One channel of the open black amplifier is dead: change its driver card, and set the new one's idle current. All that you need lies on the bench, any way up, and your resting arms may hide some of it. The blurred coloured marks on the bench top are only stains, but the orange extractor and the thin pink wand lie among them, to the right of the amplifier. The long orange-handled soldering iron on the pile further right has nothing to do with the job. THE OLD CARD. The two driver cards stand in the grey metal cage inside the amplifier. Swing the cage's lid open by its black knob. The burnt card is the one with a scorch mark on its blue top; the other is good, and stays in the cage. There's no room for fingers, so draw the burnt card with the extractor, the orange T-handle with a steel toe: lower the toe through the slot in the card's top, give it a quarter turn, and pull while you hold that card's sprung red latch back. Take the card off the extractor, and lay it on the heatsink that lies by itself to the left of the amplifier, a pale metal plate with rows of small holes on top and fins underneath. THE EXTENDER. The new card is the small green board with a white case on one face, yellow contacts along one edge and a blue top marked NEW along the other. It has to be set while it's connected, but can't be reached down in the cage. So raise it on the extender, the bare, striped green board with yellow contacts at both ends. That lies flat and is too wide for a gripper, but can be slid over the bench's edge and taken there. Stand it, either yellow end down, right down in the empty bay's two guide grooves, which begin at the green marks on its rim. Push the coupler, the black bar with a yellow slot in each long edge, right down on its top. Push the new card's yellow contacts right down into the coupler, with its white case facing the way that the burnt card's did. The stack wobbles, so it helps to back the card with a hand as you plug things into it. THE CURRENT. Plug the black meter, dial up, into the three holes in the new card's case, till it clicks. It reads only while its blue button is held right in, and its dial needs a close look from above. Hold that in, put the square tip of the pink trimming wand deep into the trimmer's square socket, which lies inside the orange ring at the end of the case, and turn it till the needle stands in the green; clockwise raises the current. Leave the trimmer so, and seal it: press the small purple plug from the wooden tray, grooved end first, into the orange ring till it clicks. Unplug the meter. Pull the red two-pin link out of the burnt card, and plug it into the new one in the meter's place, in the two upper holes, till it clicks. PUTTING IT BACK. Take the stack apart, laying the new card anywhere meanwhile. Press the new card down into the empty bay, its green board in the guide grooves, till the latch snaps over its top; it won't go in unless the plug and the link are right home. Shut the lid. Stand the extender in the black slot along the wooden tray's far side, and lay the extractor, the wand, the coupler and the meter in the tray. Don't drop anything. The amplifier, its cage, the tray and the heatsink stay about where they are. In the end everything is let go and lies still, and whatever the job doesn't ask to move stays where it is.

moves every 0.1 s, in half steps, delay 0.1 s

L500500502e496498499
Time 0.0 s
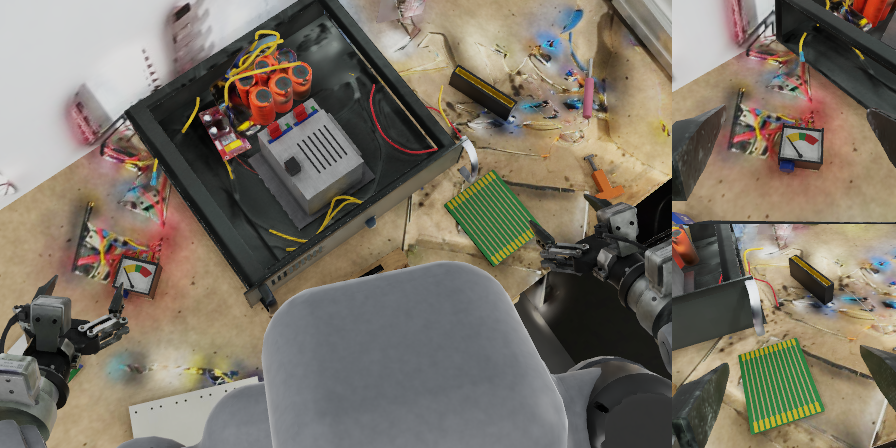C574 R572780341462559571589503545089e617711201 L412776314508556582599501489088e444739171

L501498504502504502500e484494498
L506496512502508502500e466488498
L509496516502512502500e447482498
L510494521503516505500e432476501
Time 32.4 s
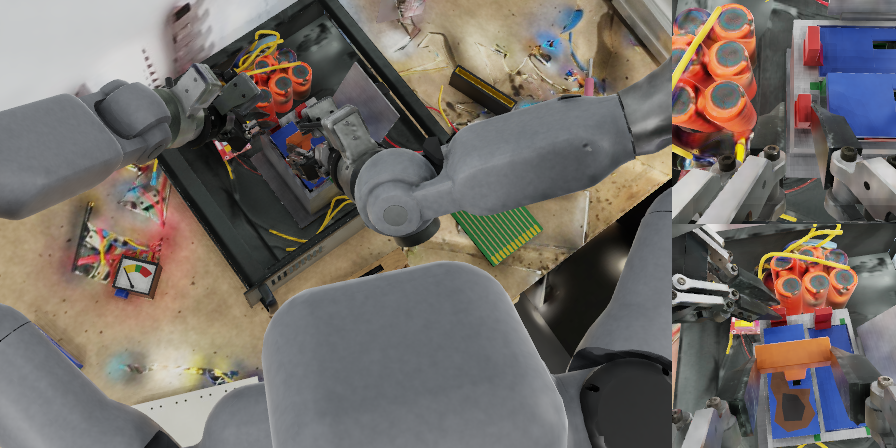C574 R482776366461576552580500560048e596687342 L470792379550578537559500419017e393668299

R499432504 L461438471
R499432506 L452428469506504501500
R500432508 L466438460510510502500
R500430508 L485468466520514502500
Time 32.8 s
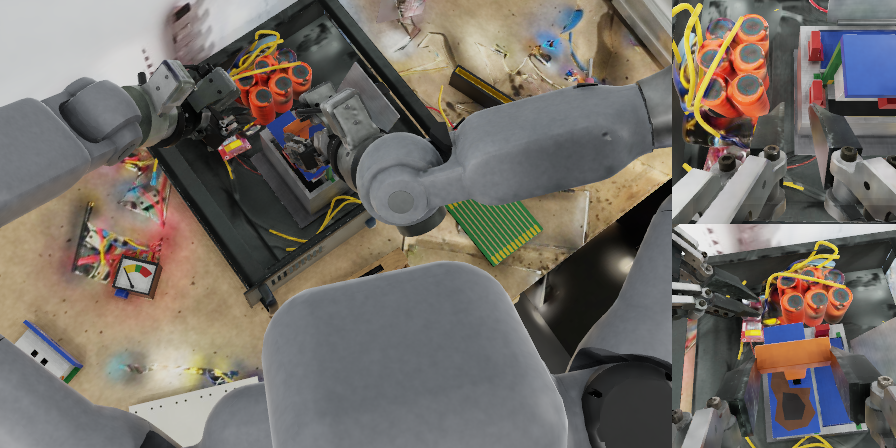C574 R482764365460576551580501561048e598681341 L463780375550577539558504419017e388662290

R500430510 L501486476529518500500
R500430510 L508502473529520500500
R500434510 L507504479526518502500
R500454508 L506508481514512501500
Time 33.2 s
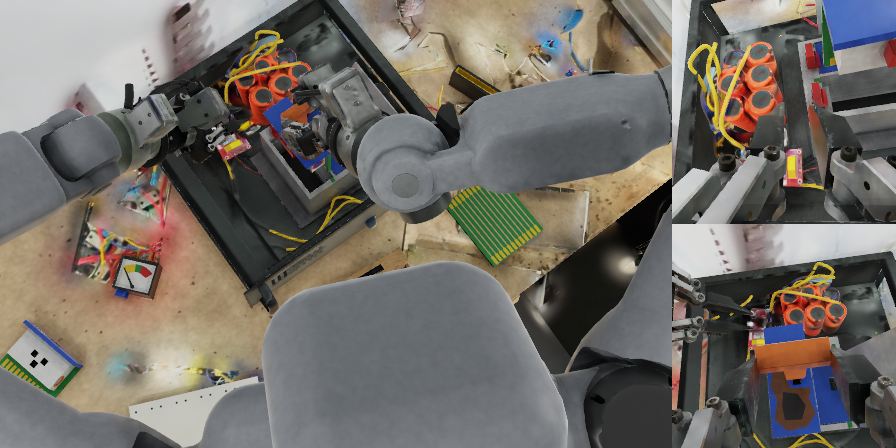C574 R482752365460576551580501561048e600675339 L462775373554568549548523415017e383662282

R502478509 L506508481516512502500
R505494505 L505502485526516502500
R505498505 L505506477527518500500
R503498507 L505506479526518502500
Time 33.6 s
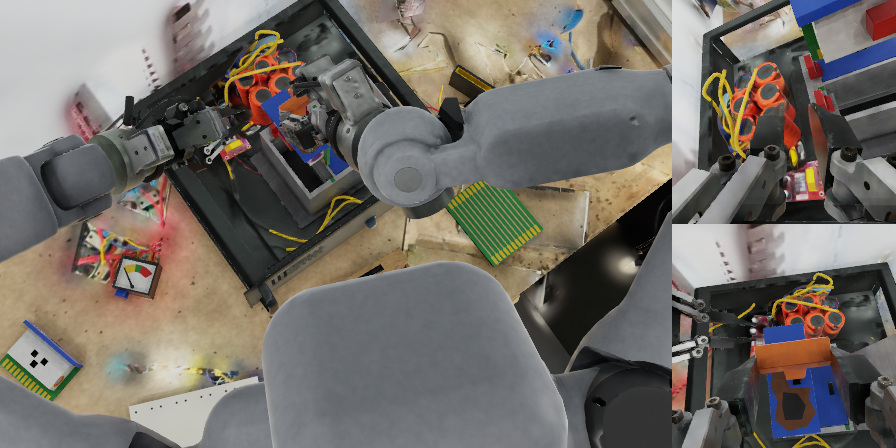C574 R482748366460575552579501561048e600673338 L462774372559559555539540417017e380664280

R503498507 L504506480528518502500
R503498507 L504506480530520503500
R503498505 L502508482528518502500
R503498505 L499508485528518502500
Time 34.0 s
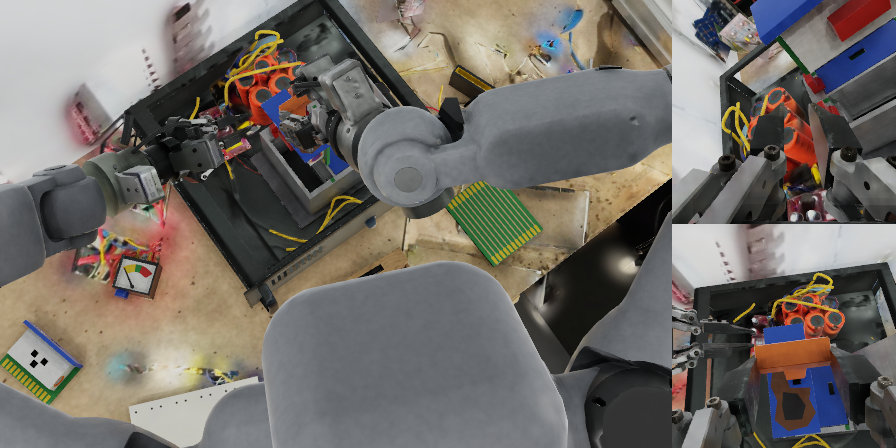C574 R482748366460575552580501561048e600673338 L464772370566546559527559424017e378669278

R503498505 L501506486528518502500
R503498505 L499506487530516503500
R503498505 L500504490530518503500
R501498504 L501506488528518502500
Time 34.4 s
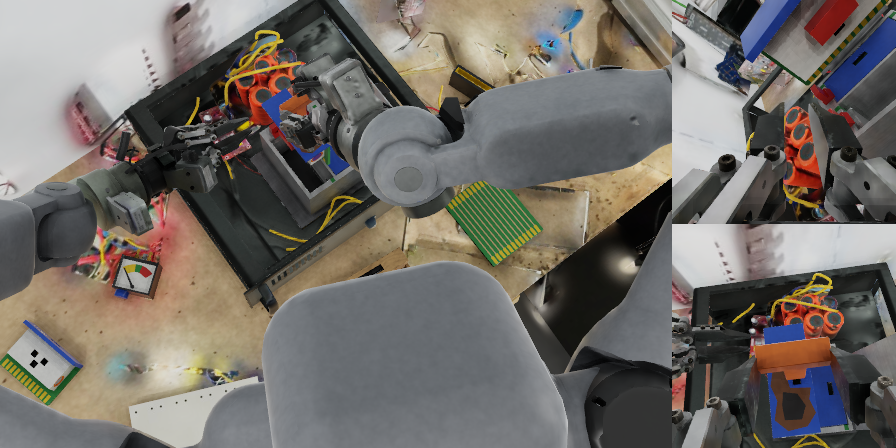C574 R482748366460575552580500561048e600673338 L464771368573533559517576437017e376675277

L500504492530518503500
L500504490530518503500
L500504492530516503500
L500504492530516503500
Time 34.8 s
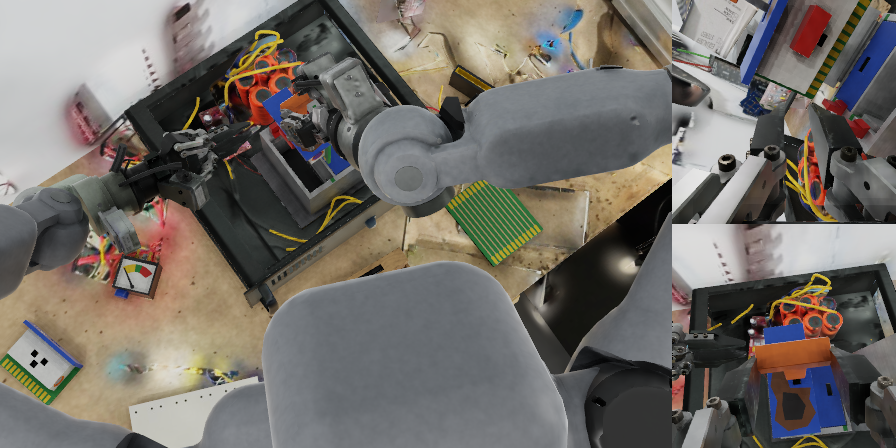C574 R482748366460575552580500560048e600674338 L465770366581520555508589456017e376682278

L502506492532518503500
L501506494532518503500
L501506494530518503500
L501504494532518505500
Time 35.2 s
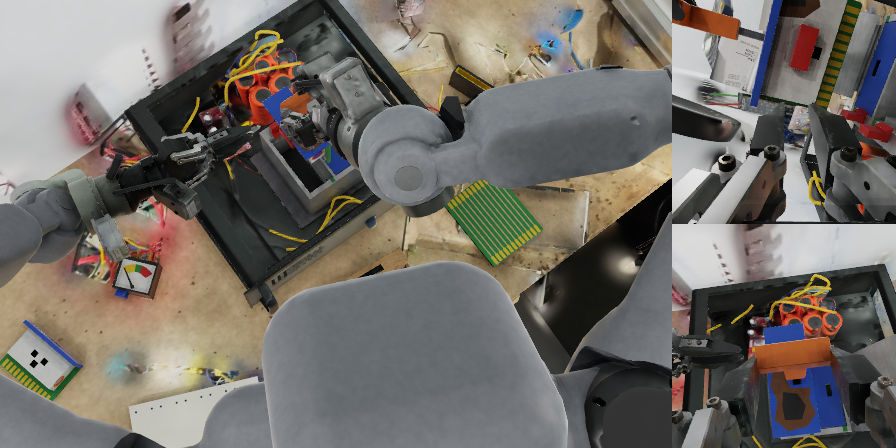C574 R482748366460575553580500560048e600674338 L465769364588508548504597478017e377688281

L501504494532516505500
L501504494532516503500
L501508496518510502500e516510528
L500512502e510498519
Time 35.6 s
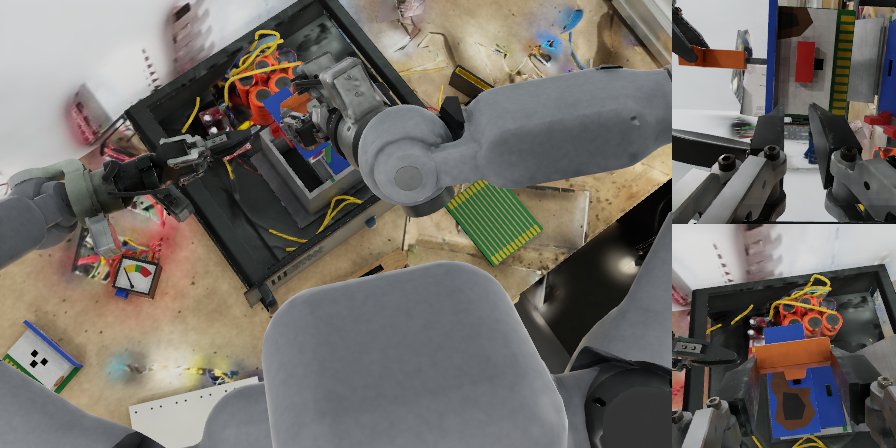C574 R482748366460575553580500560048e600674338 L466767363592499538501600500017e379693285

L500510498
L502508498
L502506498
L503508497
L503508497
L503508497
L503508497
L503508497
L502506498
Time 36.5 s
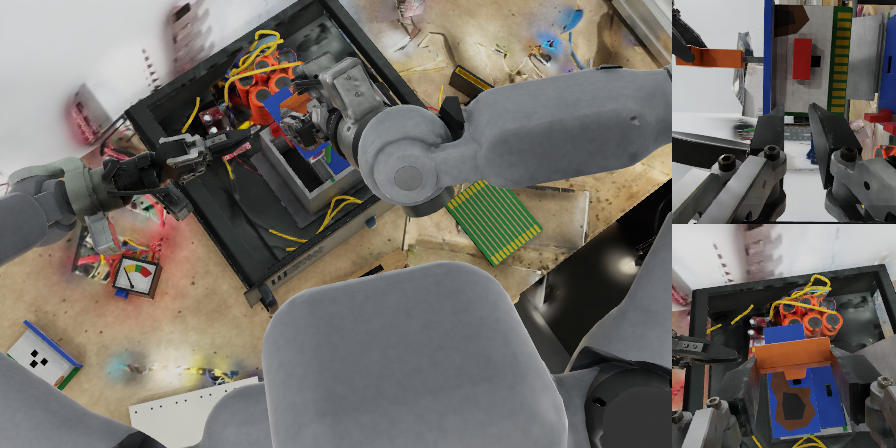C574 R482748366460575553580500560048e600674338 L465768363593499538501600501017e380693287

L502504498
hold
hold
L500500500500500500540
L500500500500500500540
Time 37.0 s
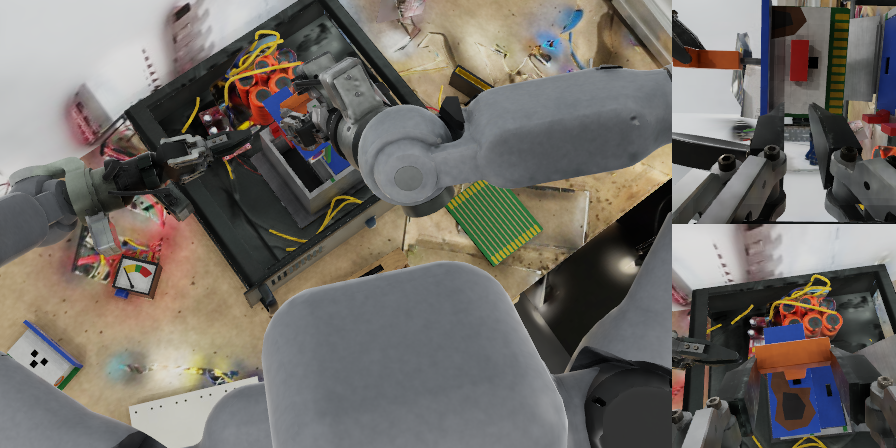C574 R482748366460575553580500560048e600674338 L466768363593500537500600501021e380693287

L500500500500500500540
L500500500500500500528
L521500509502498502517
L539502517501498504508
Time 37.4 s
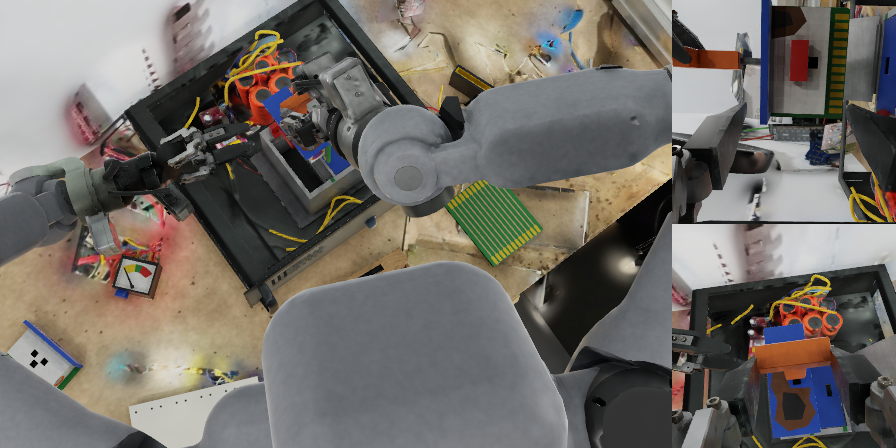C574 R482748366460575553580500560048e600674338 L466769363592500538499600501068e381693287

L537494510
L530492511
L526496512
L532496511
